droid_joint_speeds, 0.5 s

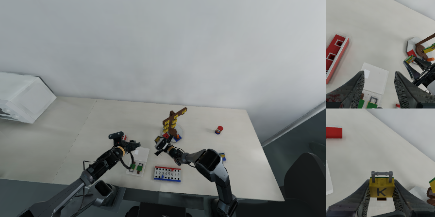R joints 49 125 -50 6 -46 -22, 345 73 70, 65 66 -37, 76 -57 32, 33. L joints -24 56 -32 22 34 -62, 240 222 204, 66 -9 -74, 20 -94 29, 50. Camera -56 18 917, 63 4 -78, 10 -100 2

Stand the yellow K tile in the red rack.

[-0.01, 0.00, -0.01, -0.02, 0.01, 0.00, 0.77, 0.33, 1.01, -0.87, -1.12, 0.45, 0.30, 0.50]
